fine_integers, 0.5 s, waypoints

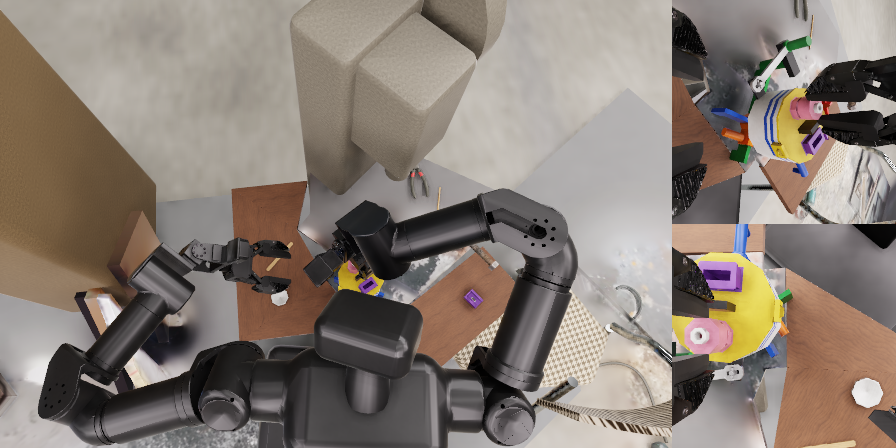R 297 18 202, -1 -2 -100, 73 68 -2, 31. L 278 182 182, 7 -82 -57, -100 -9 0, 54. Camera 20 58 1302, 32 1 -95, 6 -100 1
29729,1831,20191,-12556,-28728,342,3123,27786,18151,18226,17255,-15844,9031,5365

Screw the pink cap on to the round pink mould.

29528,2085,20215,-15854,-27013,298,0,27788,18157,18247,17271,-15811,9010,5394
